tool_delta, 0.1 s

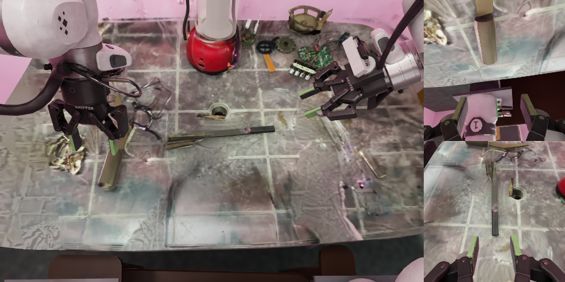R 232 595 373, -80 60 -10, -13 0 99, 48. L -230 565 244, -4 85 -52, 99 -3 -12, 76. Camera 715, 1 91 42, 100 -1 0

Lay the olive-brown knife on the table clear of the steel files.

R500500500500500500499 L500494499505500498501
